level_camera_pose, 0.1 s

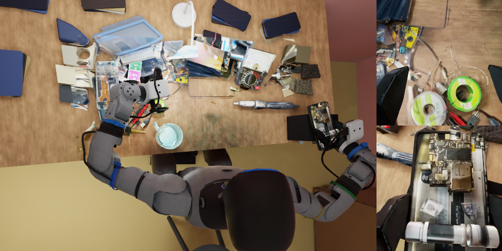R 613 714 26, -22 72 66, 95 1 30, 77. L 67 776 127, 72 69 10, 15 -1 -99, 81. Camera 858, 19 98 4, 98 -19 0
R653679257478572566595501530077 L517694282572569510515499401081

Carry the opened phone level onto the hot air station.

R654681256480573565596501529060 L517694282572569510515499401082
